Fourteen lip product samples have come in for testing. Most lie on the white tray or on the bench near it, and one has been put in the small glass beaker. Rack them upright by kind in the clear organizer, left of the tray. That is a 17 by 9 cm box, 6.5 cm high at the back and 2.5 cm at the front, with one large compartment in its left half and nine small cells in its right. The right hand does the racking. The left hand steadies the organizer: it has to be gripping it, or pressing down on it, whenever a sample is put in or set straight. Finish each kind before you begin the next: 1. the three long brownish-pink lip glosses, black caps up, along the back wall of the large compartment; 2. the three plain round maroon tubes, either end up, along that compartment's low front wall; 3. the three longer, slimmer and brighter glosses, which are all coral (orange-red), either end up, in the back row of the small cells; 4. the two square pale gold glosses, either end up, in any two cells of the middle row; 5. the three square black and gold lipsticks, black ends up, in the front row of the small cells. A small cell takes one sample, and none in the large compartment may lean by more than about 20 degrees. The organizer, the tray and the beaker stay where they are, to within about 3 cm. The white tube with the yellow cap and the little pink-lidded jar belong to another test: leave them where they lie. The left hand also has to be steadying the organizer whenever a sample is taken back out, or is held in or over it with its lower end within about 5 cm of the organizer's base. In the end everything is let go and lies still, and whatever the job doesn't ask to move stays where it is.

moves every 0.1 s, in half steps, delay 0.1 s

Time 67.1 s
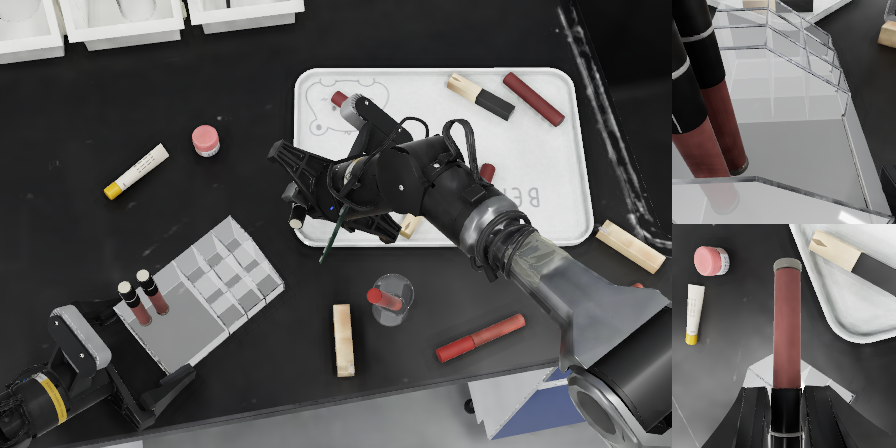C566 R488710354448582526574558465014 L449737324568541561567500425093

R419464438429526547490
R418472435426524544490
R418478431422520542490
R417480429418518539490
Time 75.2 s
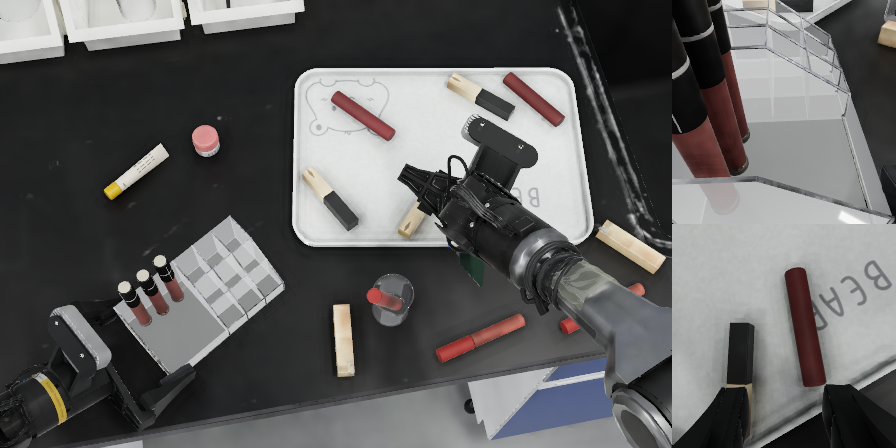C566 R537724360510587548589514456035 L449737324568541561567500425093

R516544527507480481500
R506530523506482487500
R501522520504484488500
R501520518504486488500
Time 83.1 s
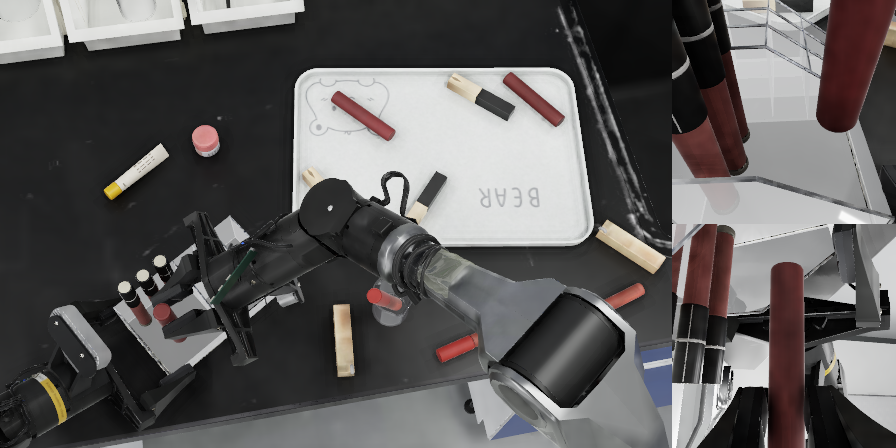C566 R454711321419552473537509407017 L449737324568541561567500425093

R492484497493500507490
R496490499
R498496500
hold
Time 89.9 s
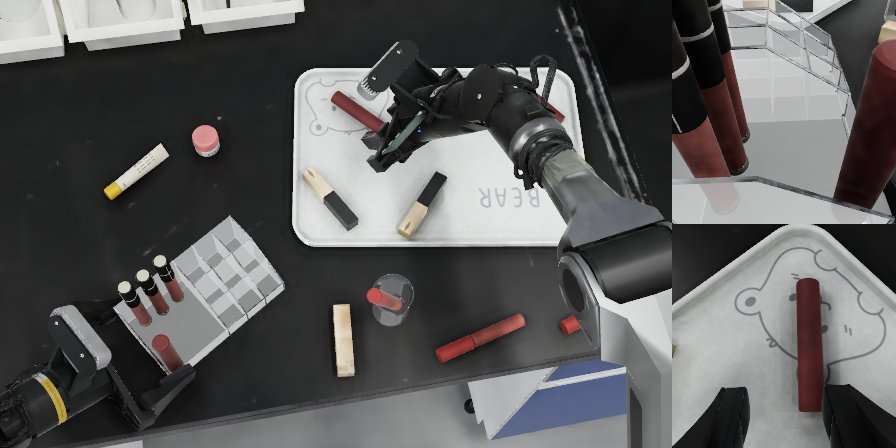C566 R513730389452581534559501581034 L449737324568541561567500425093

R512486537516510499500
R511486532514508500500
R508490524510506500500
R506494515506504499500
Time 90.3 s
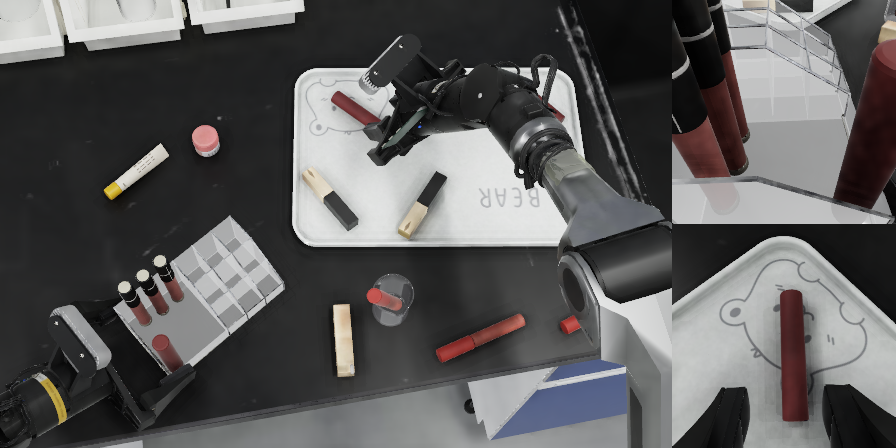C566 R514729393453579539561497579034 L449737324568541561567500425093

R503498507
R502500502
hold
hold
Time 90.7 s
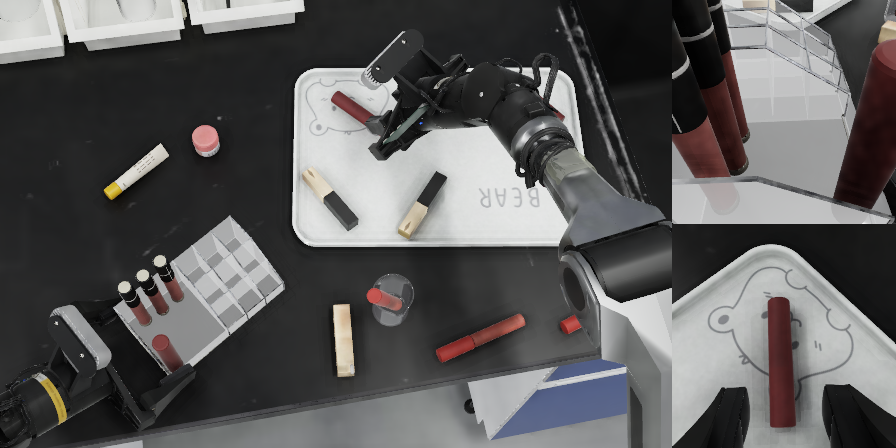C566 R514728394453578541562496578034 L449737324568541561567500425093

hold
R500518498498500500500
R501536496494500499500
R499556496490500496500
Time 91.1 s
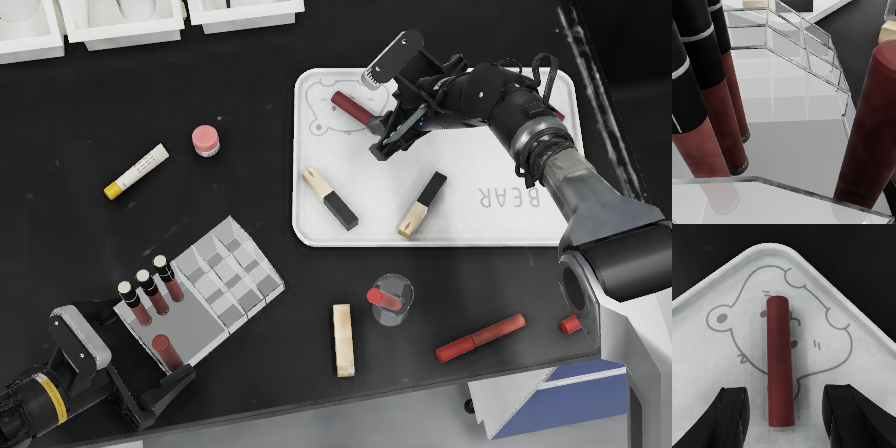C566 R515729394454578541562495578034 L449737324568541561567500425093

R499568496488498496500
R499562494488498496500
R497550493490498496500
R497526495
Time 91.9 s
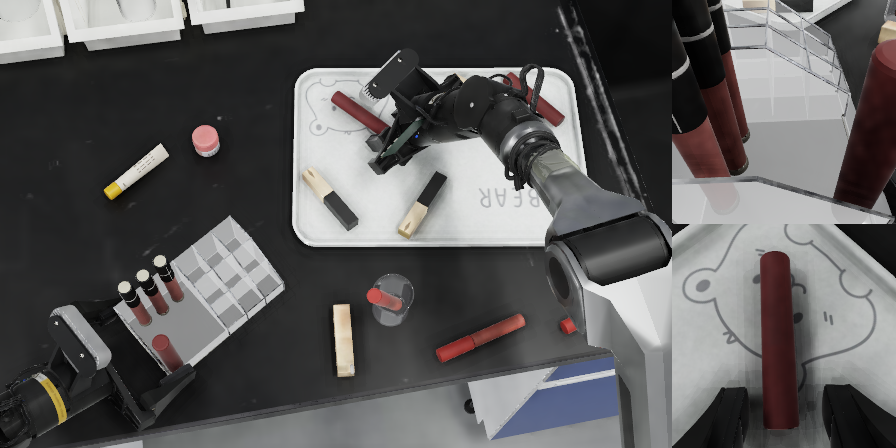C566 R515740394455582537562499578034 L449737324568541561567500425093

R497514491496498499475
R499514492496498499487
R499512494496498499493
R499512492496498499493
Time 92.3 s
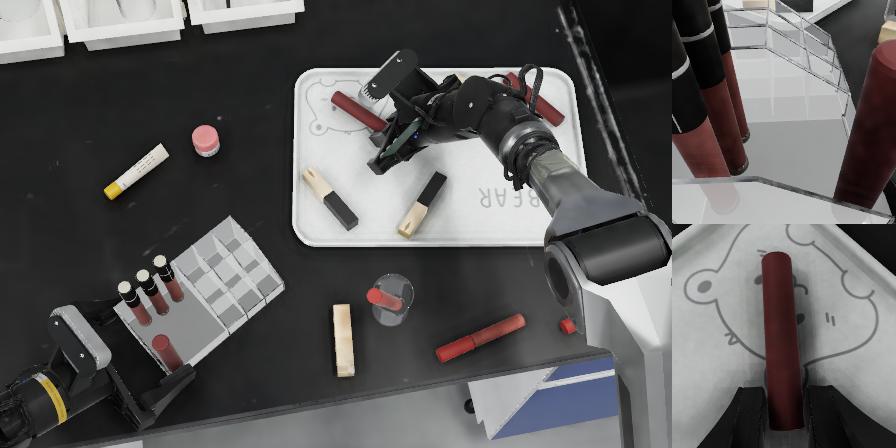C566 R515740394455582537562499578017 L449737324568541561567500425093

R499512494496498499493
R499492496500498500490
R498472498504500503490
R500474498
R501478496
R500478498
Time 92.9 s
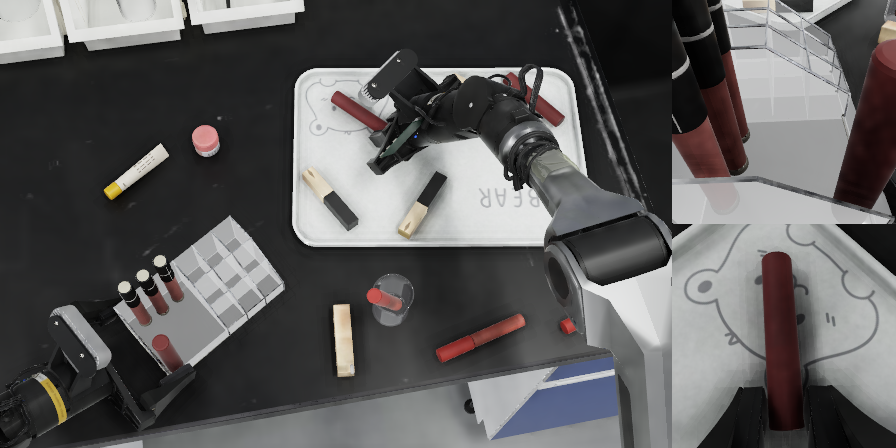C566 R515740394455582537562499578016 L449737324568541561567500425093

R500478498
R500478498
R500478498
R500478502
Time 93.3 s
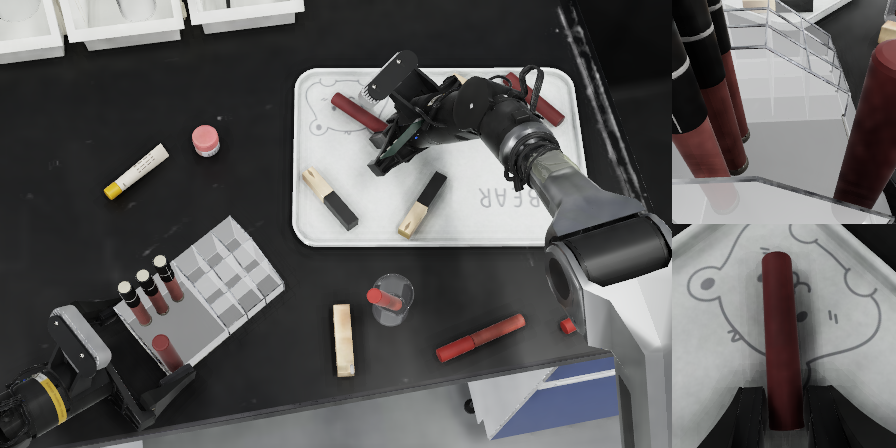C566 R515740393455582536562499579016 L449737324568541561567500425093

R499480504
R497482506
R499484504
R499488504
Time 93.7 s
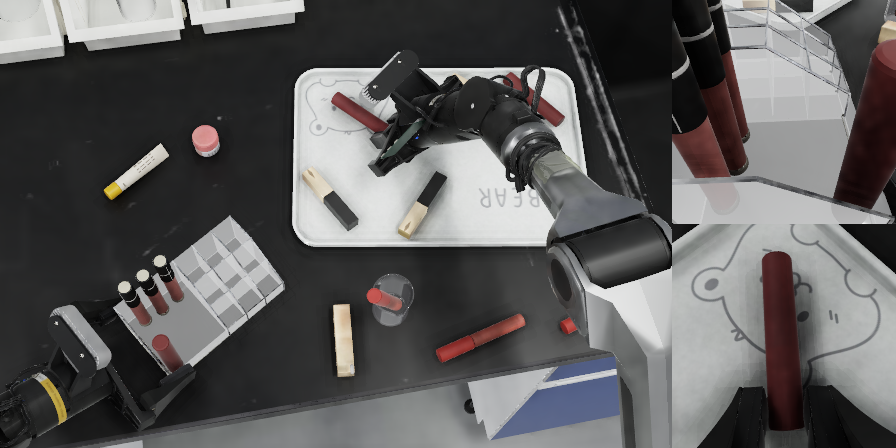C566 R515739393455582536562499579016 L449737324568541561567500425093

R499492504
R500496502
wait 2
R498486498498504502490
R497476493493506505490
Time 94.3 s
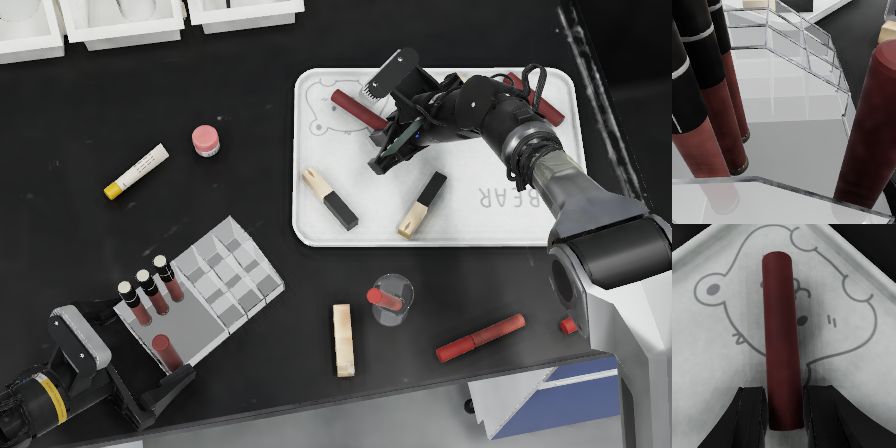C566 R515738393455581537562499579016 L449737324568541561567500425093

R489460484486516514490
R482452477478526521490
R471444467469538529490
R461442457460544536490
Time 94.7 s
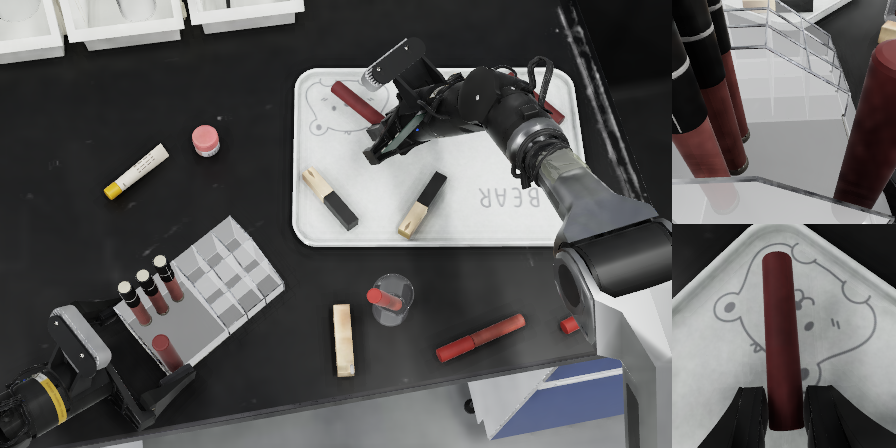C566 R513731391452580536570510571016 L449737324568541561567500425093

R452446447451546538490
R449452441447548540490
R446456438445548539490
R444456436443546539490
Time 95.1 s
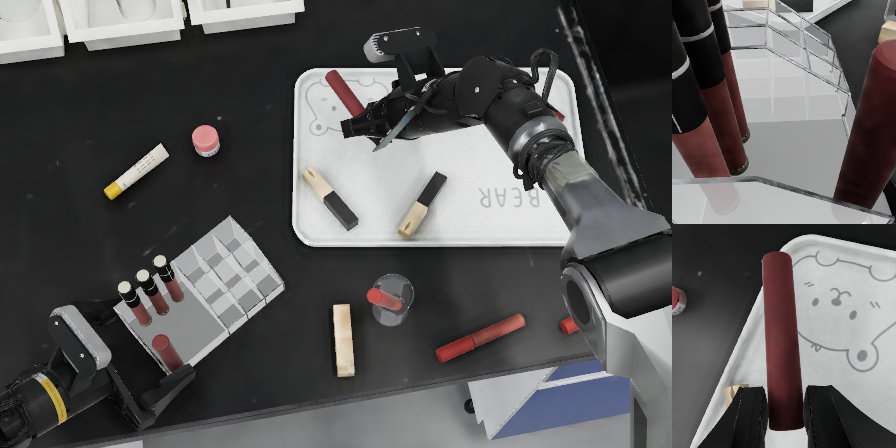C566 R507720384446578531581540543016 L449737324568541561567500425093

R442460434439544536490
R441462431437544536490
R439464429434542533490
R437464427434540533490
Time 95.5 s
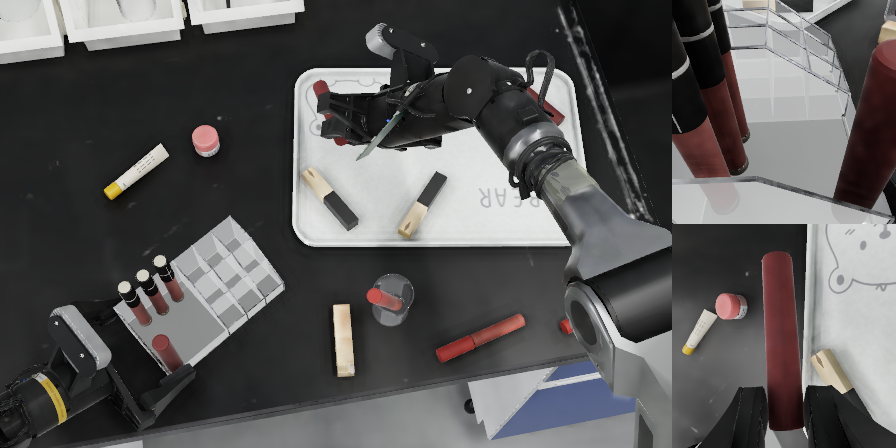C566 R498711375438575523578563504016 L449737324568541561567500425093

R434466422430538531490
R430468419428536529490
R427472413425534526490
R424474410423530524490
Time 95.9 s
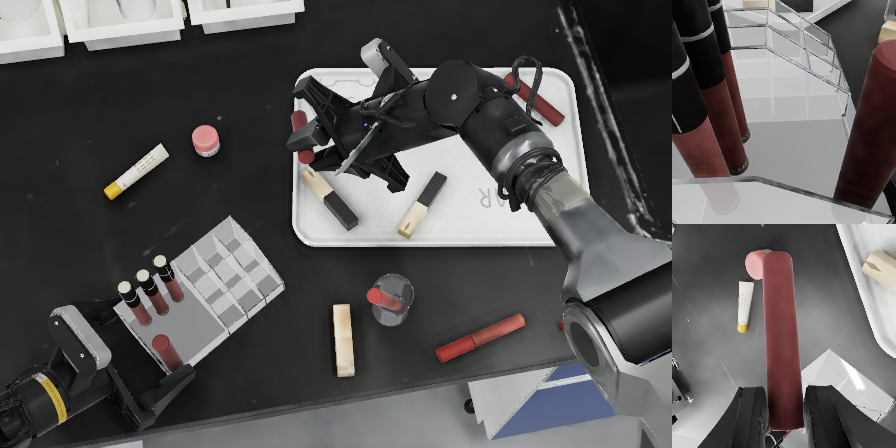C566 R489703365431571513563568463016 L449737324568541561567500425093

R419476403419528521490
R416480399418524519490
R409486391417520512490
R406490385417516510490
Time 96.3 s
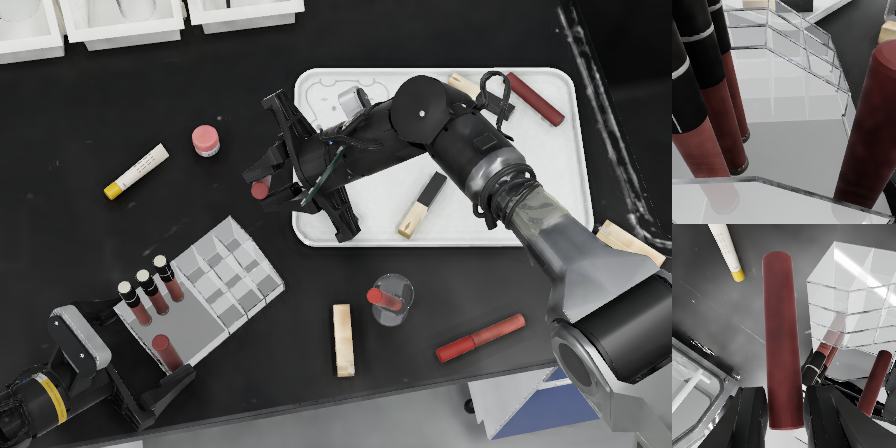C566 R477699351425566499546551427016 L449737324568541561567500425093

R408508385422508505490
R411528388427502502490
R426548408441498498490
R438562423454496496490
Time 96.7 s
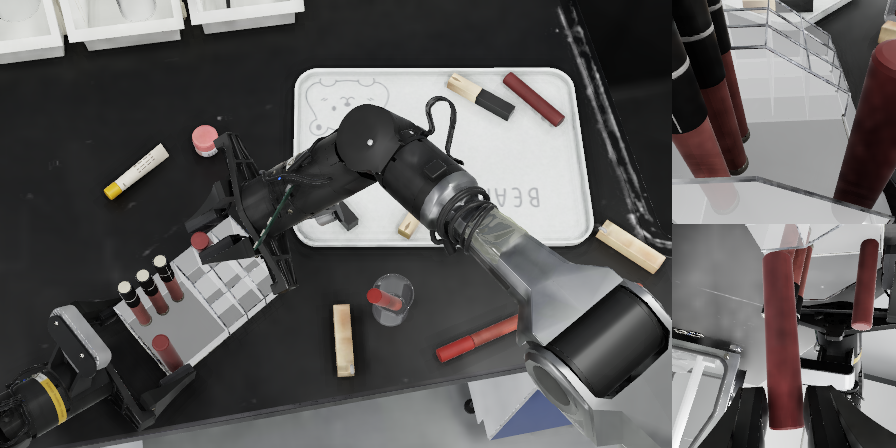C566 R463697335422560482539522410016 L449737324568541561567500425093

R453570439466494496490
R464578451472492497490
R475576465478494498490
R484572475484496499490
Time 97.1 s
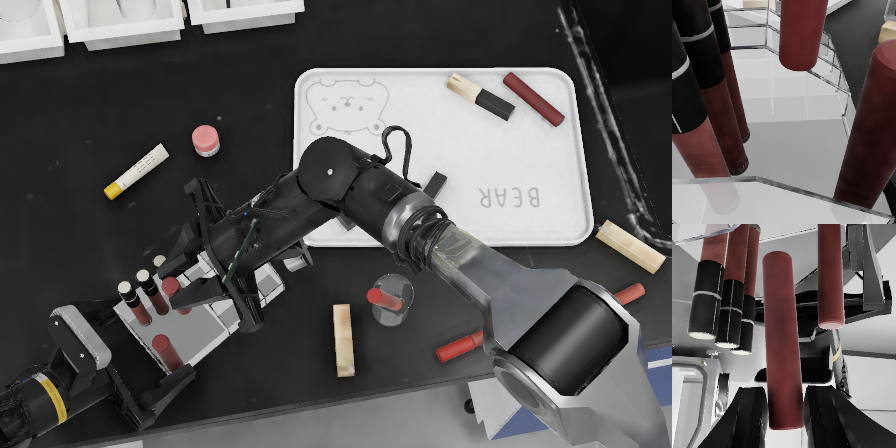C566 R456706326424558472540509409016 L449737324568541561567500425093

R491552482488496500490
R494534485490496500490
R495522483492496501490
R497520483492496499490
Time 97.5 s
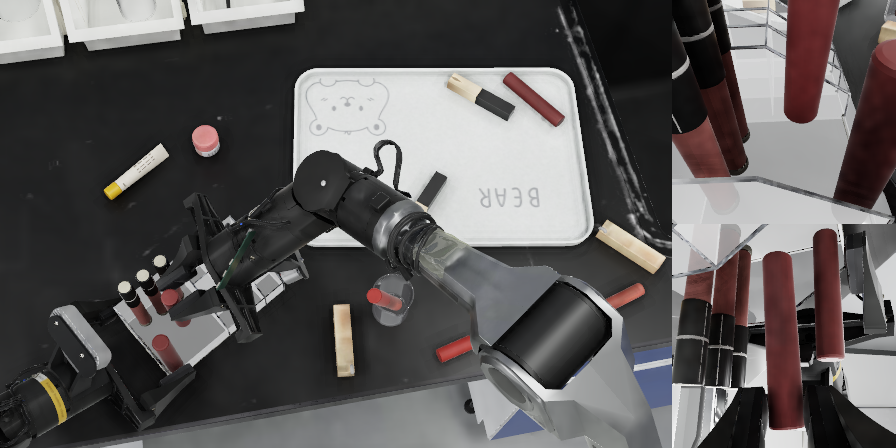C566 R455711326424558471540507409016 L449737324568541561567500425093

R497520483490496498490
R497518481490496500490
R497516483492496501490
R498512486494496499490
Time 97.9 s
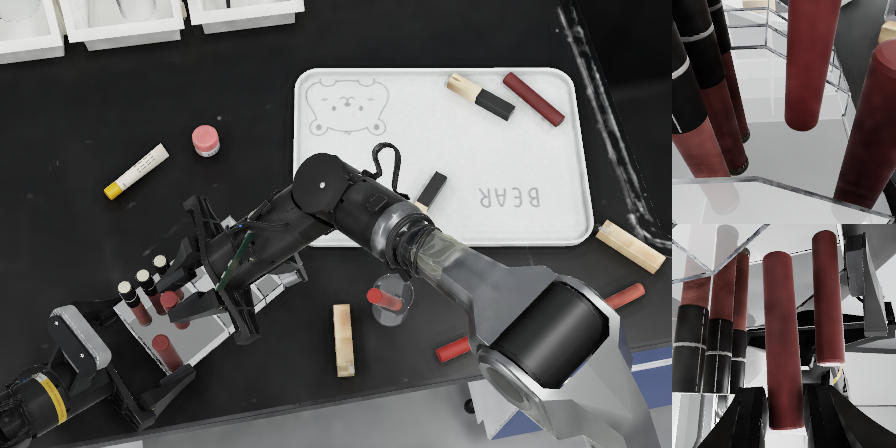C566 R455712325424557470540505408016 L449737324568541561567500425093

R500506490496496499490
R501502492
R503500496
hold
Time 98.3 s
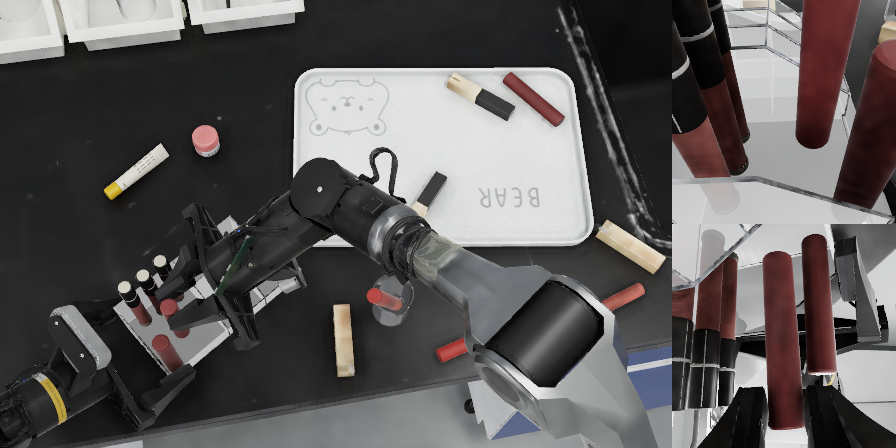C566 R455713324424557468541503409016 L449737324568541561567500425093

hold
hold
hold
R503504494496498497490
R506510487491496494490
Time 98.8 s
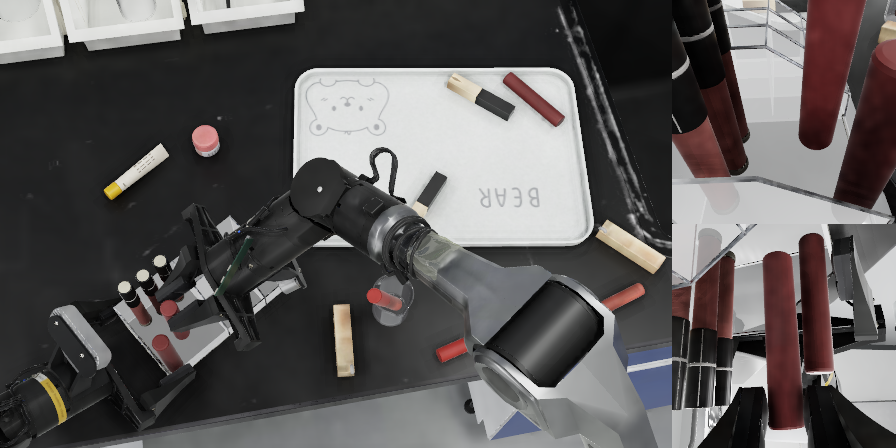C566 R455713324424557467542503409016 L449737324568541561567500425093

R505524483493496495490
R503536480495500495490
R501538484
R497534491
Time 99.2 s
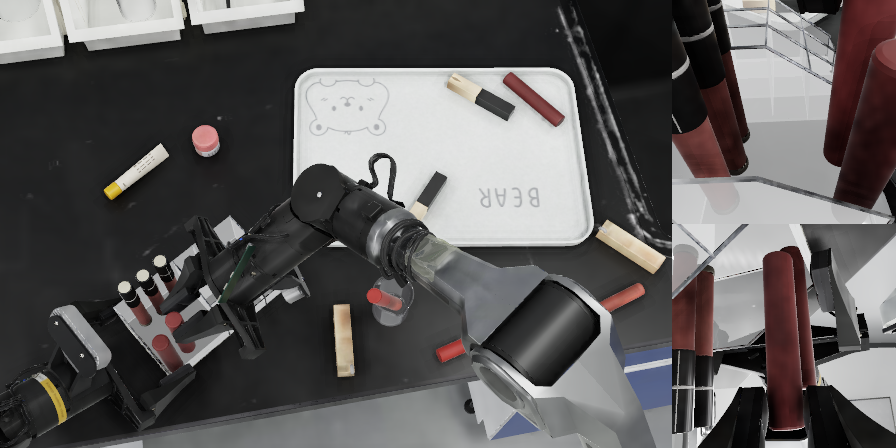C566 R456717321426557463544499410016 L449737324568541561567500425093

R496520499
R498512502
R498508502
R498506502
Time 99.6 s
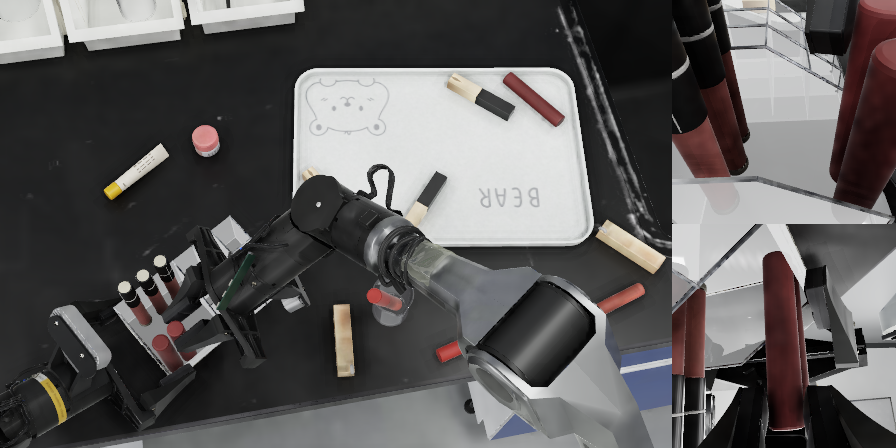C566 R456719320426557464543499410016 L449737324568541561566500425093

R500504502
hold
hold
hold
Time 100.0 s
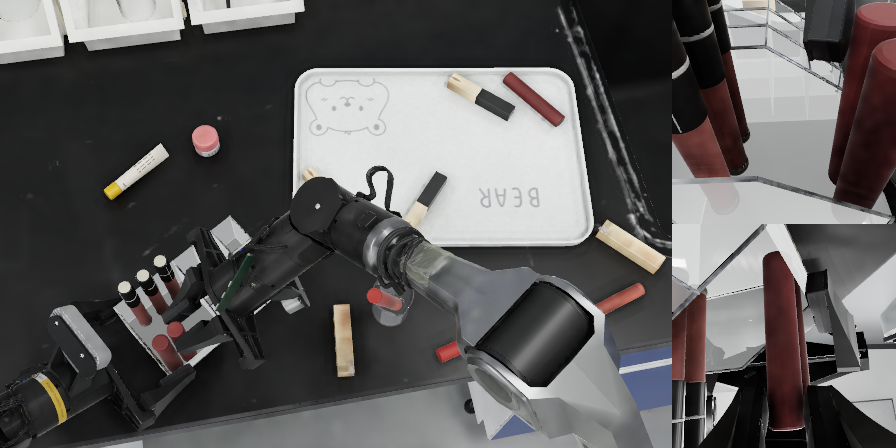C566 R456720320426557464543499410016 L449737324568541561566500425093

hold
R500500500500500500514
R500500500500500500507
hold
hold
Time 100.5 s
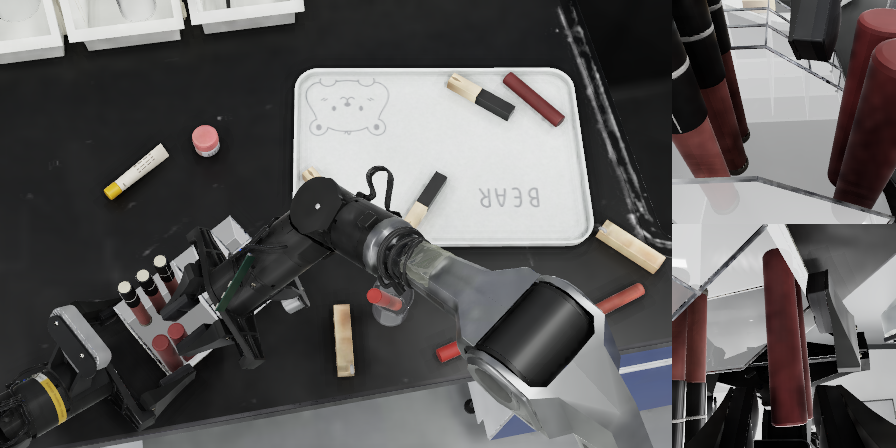C566 R456720320426557464543499410024 L449737324568541561566500425093

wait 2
R508486503
R515474507
R525458510
R532444514
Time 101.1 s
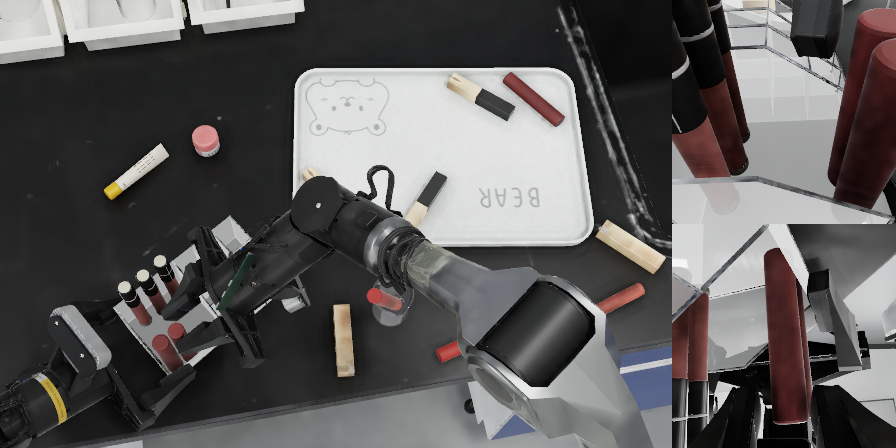C566 R456719321426557465542499409023 L449737324568541561566500425093

R547434522508500499500
R556432530516502501500
R577430551536500504500
R596436567550496504500
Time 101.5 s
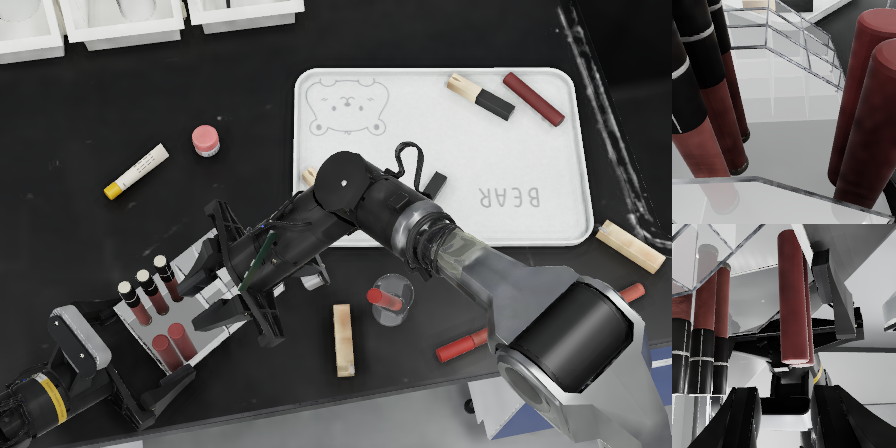C566 R462710325425558469541504409023 L449737324568541561566500425093

R614448584566490503500
R622460594575488498500
R625474598580484493500
R627484600581480489500
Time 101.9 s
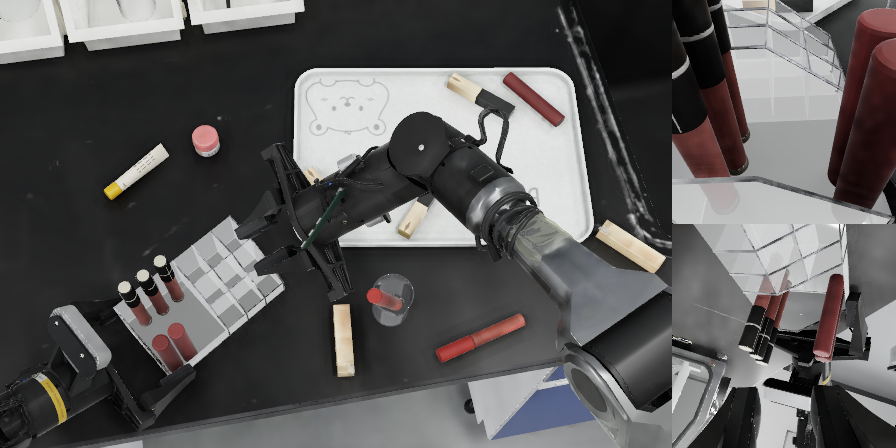C566 R480701338424564486545535418023 L449737324568541561566500425093

R626496604582478485500
R626504606580476481500
R626512606579474475500
R626516604578472471500
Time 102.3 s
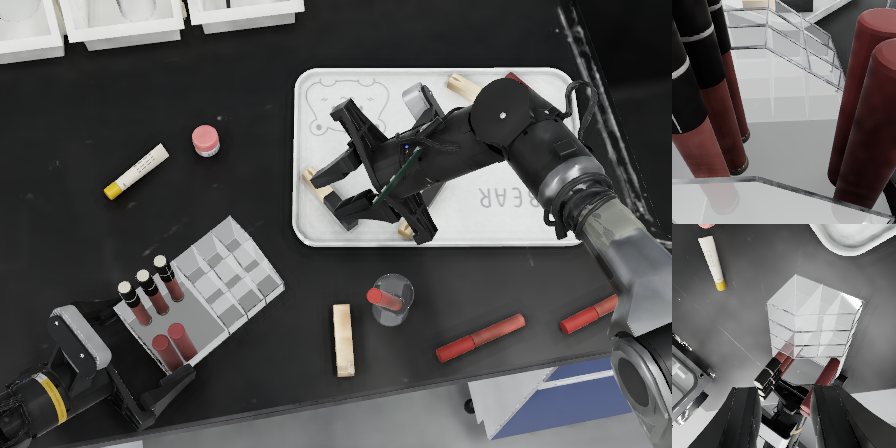C566 R499699352429570503558561446023 L449737324568541561566500425093

R626520606577470466500
R627522611577468464500
R627530615574466460500
R629540615570464457500
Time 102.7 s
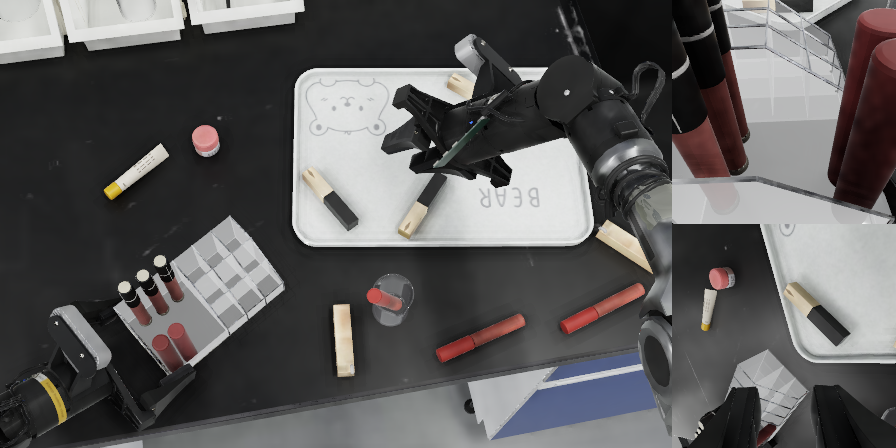C566 R519702366437575518574566485023 L449737324568541561566500425093

R629548613565460452500
R629552611561460449500
R627554611558458447500
R628558609556456446500
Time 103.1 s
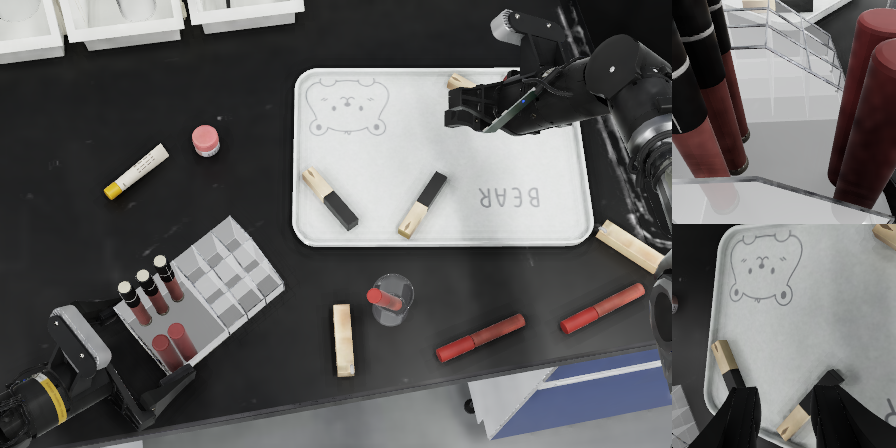C566 R537710380447580528585548523023 L449737324568541561566500425093

R626562606554454446500
R626566604552454446500
R612562592545458451500
R598558581538464454500
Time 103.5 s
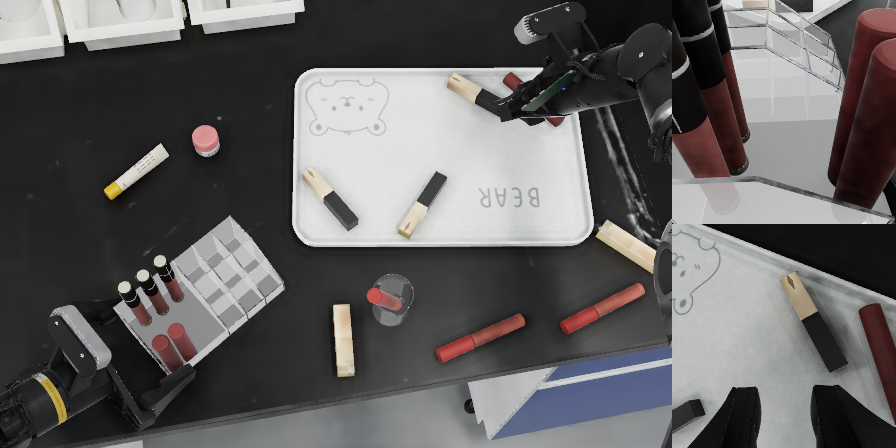C566 R555722394457583534581519556023 L449737324568541561566500425093

R573544561530476465500
R553530547523486473500
R537508535517496483500
R528492529514500488500
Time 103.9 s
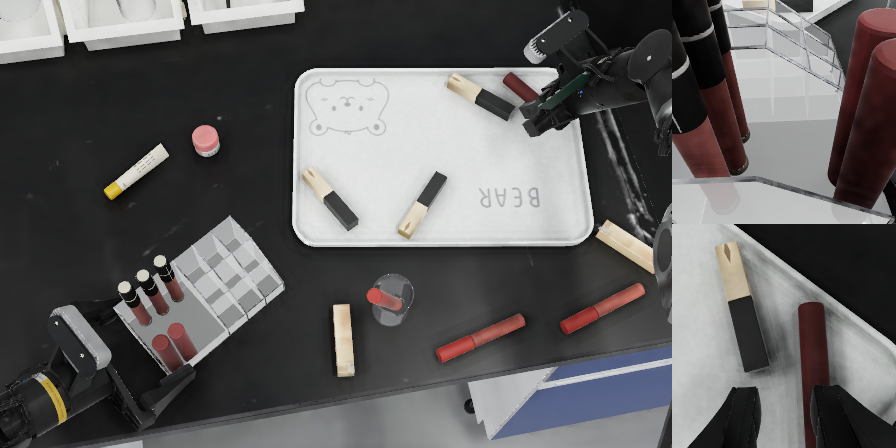C566 R563732400462585536572503569023 L449737324568541561566500425093

R524484524514502490500
R524482524513504492500
R524484524512504492500
R523484522512506492500
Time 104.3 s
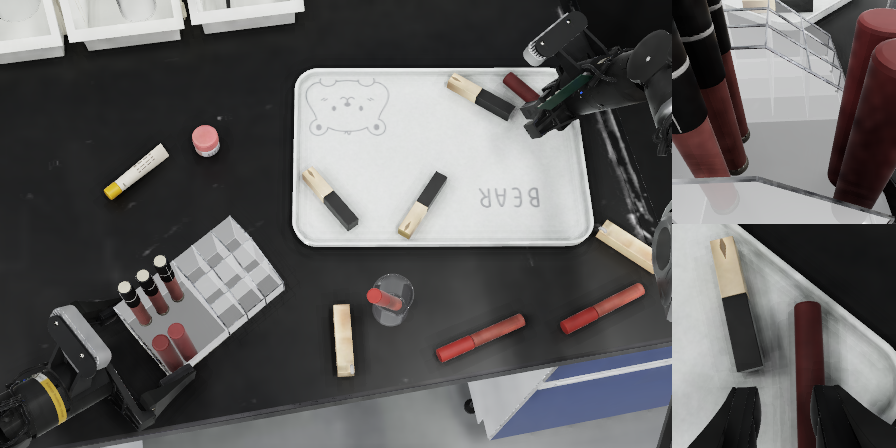C566 R564733401463585537571501571023 L449737324568541561566500425093

R519486519509504493500
R512490512507504495500
R507492507
R504494503
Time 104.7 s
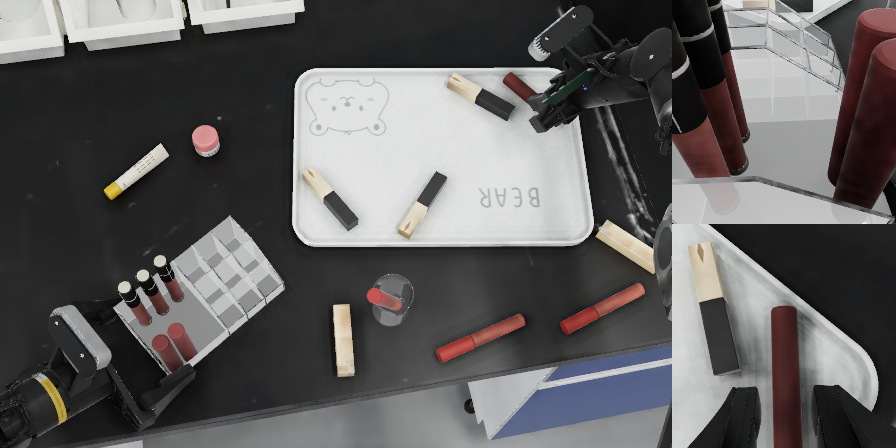C566 R566732403466585541572496570023 L449737324568541561566500425093

R500496500
R500496498
R500496498
hold
hold
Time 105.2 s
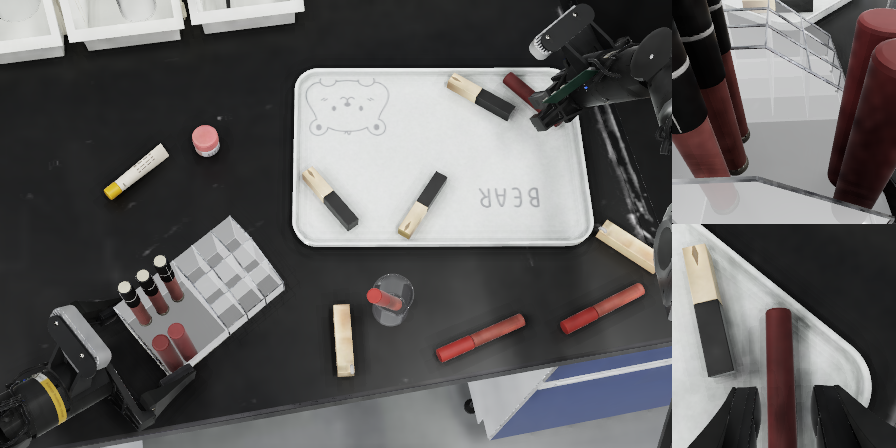C566 R567731404466584542572494569023 L449737324568541561566500425093

hold
hold
hold
hold
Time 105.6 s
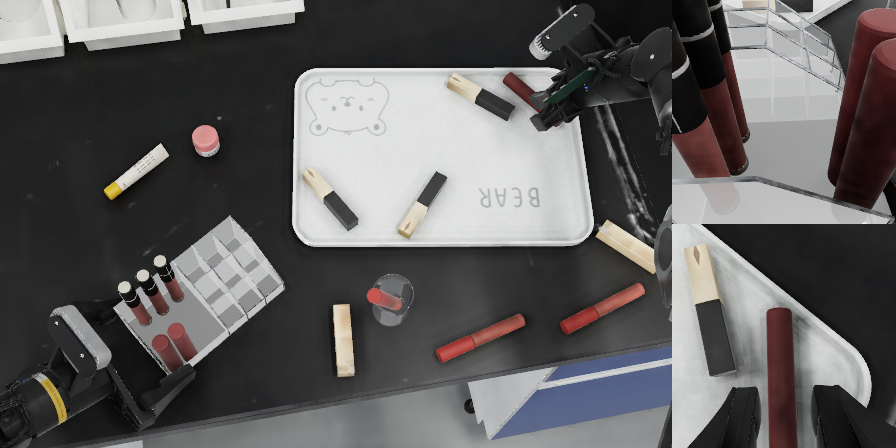C566 R567731404466584542572494569023 L449737324568541561566500425093

hold
R500514500496500501506
R500530498494500501506
R500544498491500503500
R498560498489500502500
R498562498488498500500
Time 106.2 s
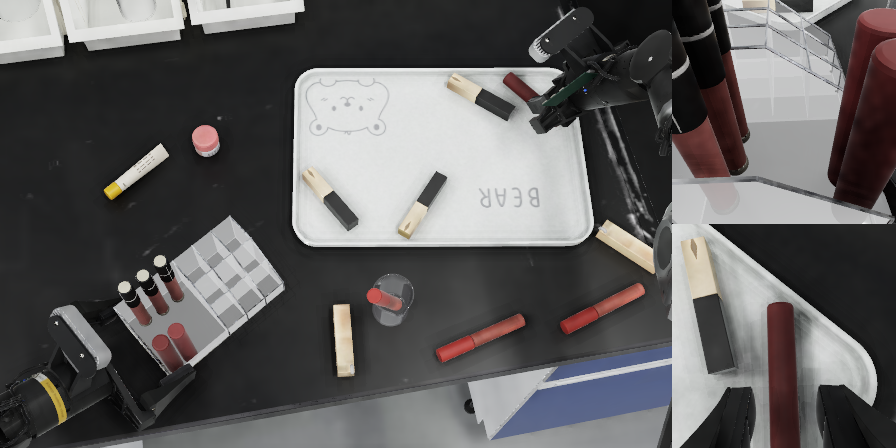C566 R567734403466585540572496569028 L449737324568541561566500425093

R498556498490498500500
R498536500494498501500
R498520500
R498514500
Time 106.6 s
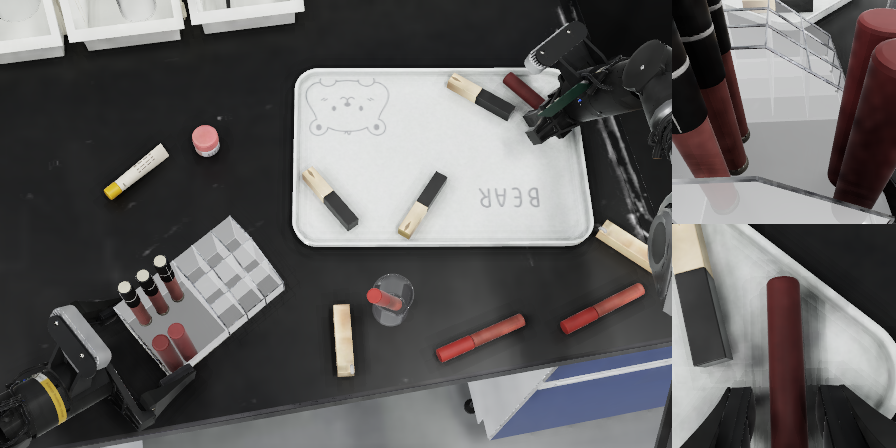C566 R567740403466587537572499569028 L449737324568541561566500425093

R498516500
R498516500496498501481
R498516500496498501481
R498516498496498501490
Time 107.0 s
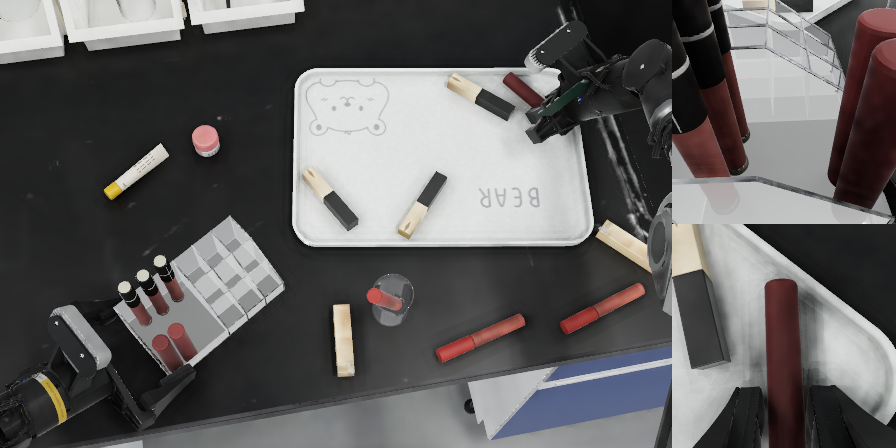C566 R567740403466587537572499569018 L449737324568541561566500425093

R497514495496498501493
R499514494496500499493
R499512494496500499493
R497494495500500500490
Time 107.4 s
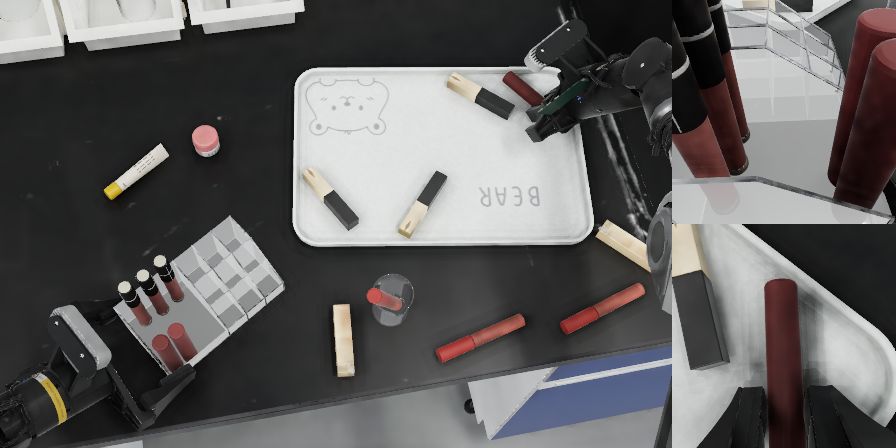C566 R567740404466587537572499569017 L449737324568541561566500425093

R498474498504500501490
R498476498
R498478498
R498478498
R498478500
R498478498
R498478498
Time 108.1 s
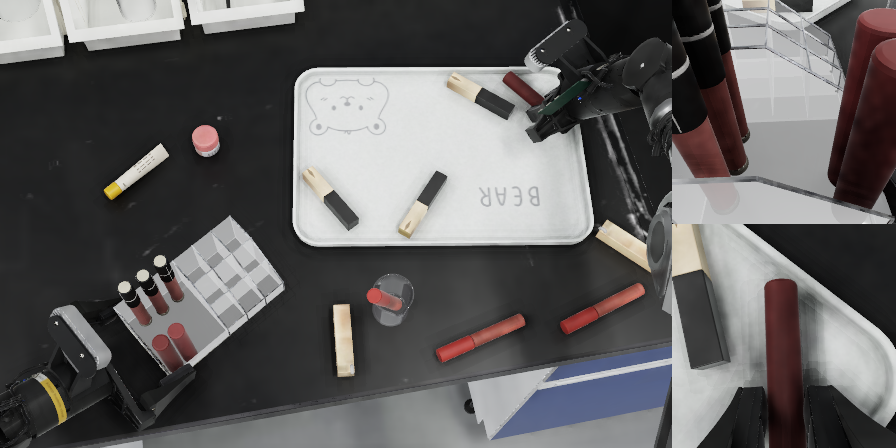C566 R567740403466587537572499569017 L449737324568541561566500425093

R498480500
R497482504
R499482506
R499488504
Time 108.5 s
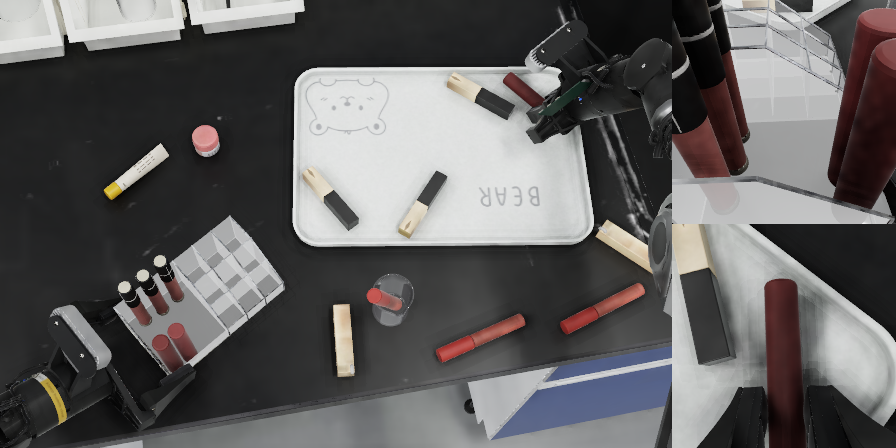C566 R567739403466587537572499569017 L449737324568541561566500425093

R499492504
R499496504
R500498502
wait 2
R496488497498502502490
R493480493497504504490
R480472485492508509490
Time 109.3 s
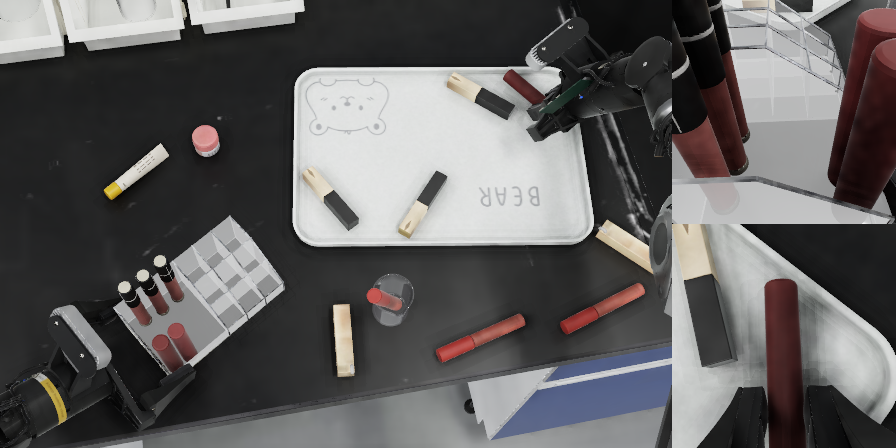C566 R566738403466586537572499569017 L449737324568541561566500425093

R471472477490512512490
R451476463481518519490
R437480453476522524490
R413476439466528533490
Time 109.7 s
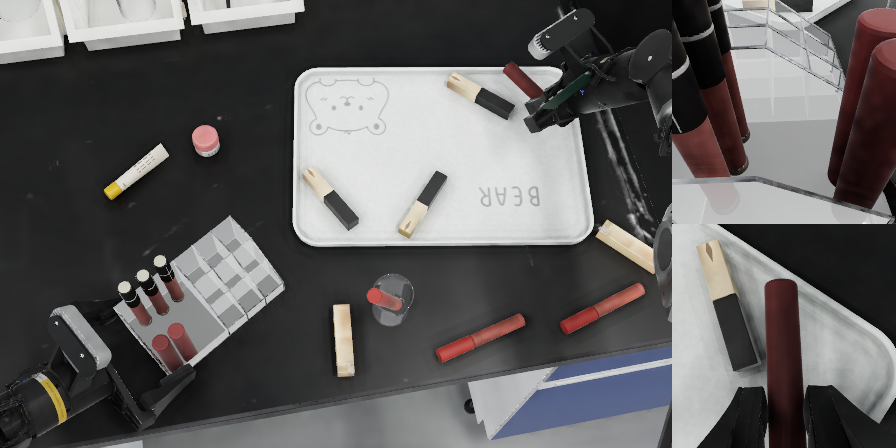C566 R563732400463586536577507563017 L449737324568541561566500425093

R400472429461534538490
R384470416454540543490
R376470408448544546490
R368470403442544545490
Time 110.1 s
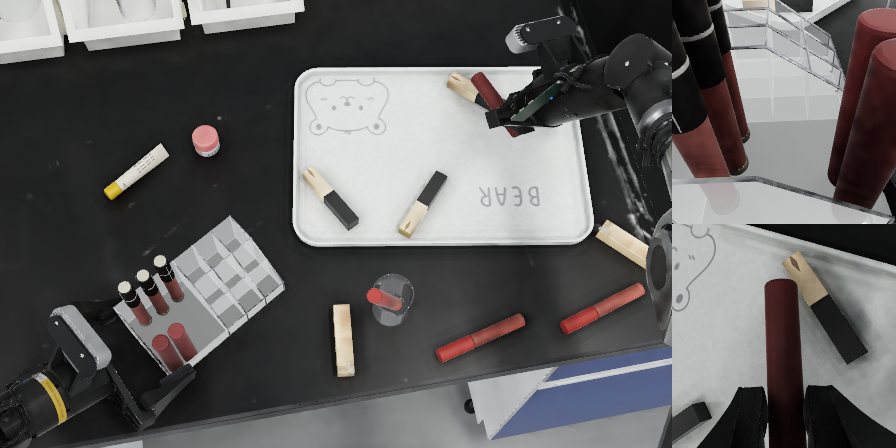C566 R548725390453583529584532543017 L449737324568541561566500425093

R367472401440544545490
R367474397436540542490
R367474397435538540490
R368474395431536537490
